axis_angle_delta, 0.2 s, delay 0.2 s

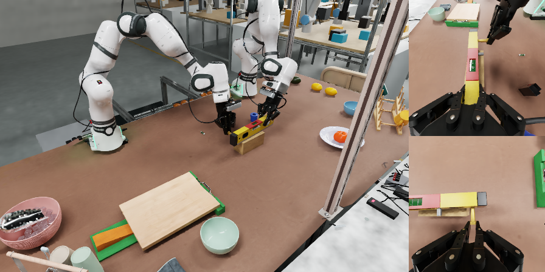R 406 -43 110, 26 0 -96, 3 -100 0, 18. L 463 155 117, 3 -56 -83, -100 -2 -2, 34. Camera 1270 -850 857, -67 51 -55, 61 79 -1

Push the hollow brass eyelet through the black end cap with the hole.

right position: 0.0 0.1 -0.1; rotation: 0.72 -0.45 -0.52 0.2; gripper: 0.0
left position: -0.2 -0.2 0.0; rotation: -0.31 0.12 -0.94 0.7; gripper: 0.0
